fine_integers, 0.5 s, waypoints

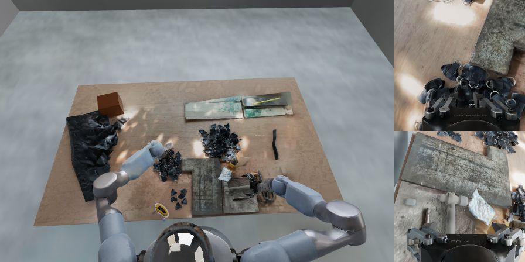R 391 -323 141, 25 49 -84, 94 8 33, 102. L 605 142 74, 18 -21 -96, -94 -34 -10, 29. Camera 63 -29 1414, 50 -1 -87, -2 -100 0
39105,-32287,14064,-18599,-22135,-8430,10236,60463,14182,7445,24819,-17612,4148,2873

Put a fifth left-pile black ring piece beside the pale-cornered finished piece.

39092,-32294,14056,-18593,-22135,-8424,10330,61544,12220,3641,25587,-16512,4078,2888
